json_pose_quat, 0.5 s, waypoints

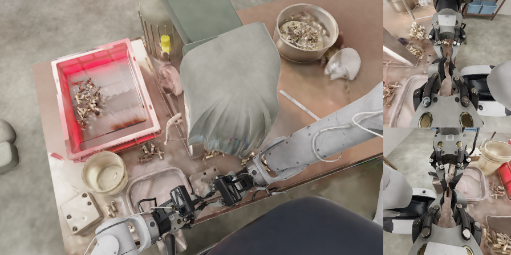R 275 -44 141, 0 92 -39, 100 0 -1, 16. L 275 -23 150, 0 -92 -38, -100 0 1, 5. Camera 203 42 937, 34 -17 -92, -45 -89 0
{"right": {"position": [0.275, -0.044, 0.141], "rotation": [0.392, -0.591, -0.588, -0.390], "gripper": 0.016}, "left": {"position": [0.275, -0.023, 0.150], "rotation": [0.394, 0.590, -0.586, 0.391], "gripper": 0.005}}

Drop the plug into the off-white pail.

{"right": {"position": [0.276, -0.056, 0.146], "rotation": [0.392, -0.592, -0.587, -0.389], "gripper": 0.019}, "left": {"position": [0.276, 0.000, 0.160], "rotation": [0.392, 0.589, -0.584, 0.397], "gripper": 0.000}}
